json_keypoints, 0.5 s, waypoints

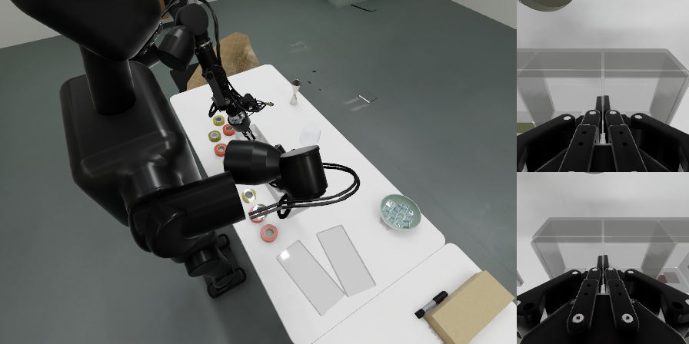R 371 -116 46, 35 0 -94, 0 100 0, 3. L 373 178 47, 35 0 -94, 1 100 0, 3. Camera 49 -468 846, 28 50 -82, 88 -48 0
{"right": {"points": [328.7, -116.8, 158.4, 371.0, -128.1, 46.1, 371.2, -104.8, 46.2]}, "left": {"points": [331.0, 178.9, 159.1, 373.3, 190.1, 46.8, 373.0, 166.8, 46.8]}}

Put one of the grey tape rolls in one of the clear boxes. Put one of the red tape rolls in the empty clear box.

{"right": {"points": [328.2, -117.2, 152.6, 369.7, -134.8, 40.0, 369.8, -99.2, 40.1]}, "left": {"points": [329.7, 180.2, 153.0, 371.0, 197.6, 40.3, 370.7, 161.9, 40.4]}}
